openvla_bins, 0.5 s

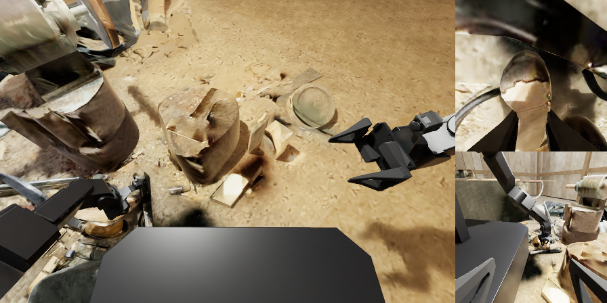R 224 13 388, -99 14 -8, -16 -85 49, 85. L -378 208 733, -3 52 86, 65 66 -38, 29. Base. Camera 759, 1 -50 -87

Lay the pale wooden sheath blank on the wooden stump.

128 128 128 128 128 128 216 118 122 119 126 160 160 0 128 128 128
